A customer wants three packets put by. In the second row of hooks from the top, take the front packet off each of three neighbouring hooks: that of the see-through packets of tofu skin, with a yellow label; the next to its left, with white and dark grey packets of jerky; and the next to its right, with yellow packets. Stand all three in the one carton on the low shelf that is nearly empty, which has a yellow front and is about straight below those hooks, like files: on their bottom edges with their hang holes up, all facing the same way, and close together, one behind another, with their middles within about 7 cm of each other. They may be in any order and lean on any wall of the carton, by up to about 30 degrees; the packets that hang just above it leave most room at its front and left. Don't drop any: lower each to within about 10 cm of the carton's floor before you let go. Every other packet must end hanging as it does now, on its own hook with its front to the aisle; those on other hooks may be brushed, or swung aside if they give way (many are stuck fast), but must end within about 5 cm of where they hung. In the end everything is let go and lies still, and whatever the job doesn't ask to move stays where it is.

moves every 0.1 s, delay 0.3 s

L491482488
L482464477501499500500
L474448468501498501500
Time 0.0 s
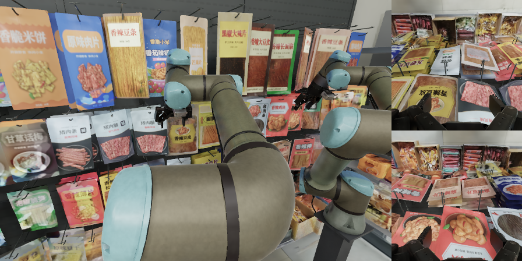C520 R646569515483587545407500464087 L476570448484588546406501466088

L474449468501497501500
L474448468
L475450468501498500500
L475449468502498501500
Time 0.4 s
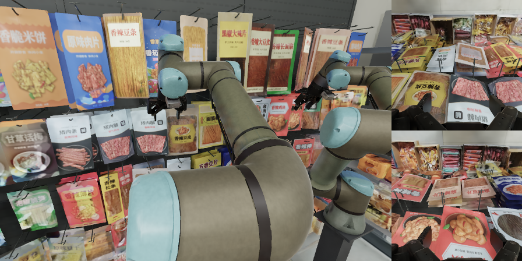C520 R646569515483587545407500464087 L469558440483587546407500464088

L474450468
L474449468501498501500
L474450468
L484468480
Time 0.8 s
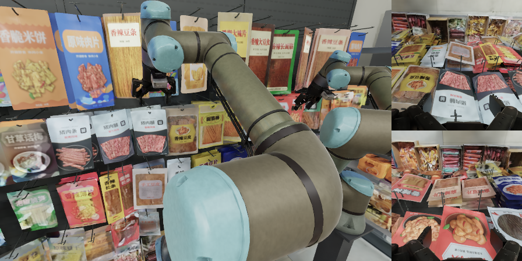C520 R646569515483587545407500464087 L460540428481586547408500462088

L492486492
hold
hold
hold
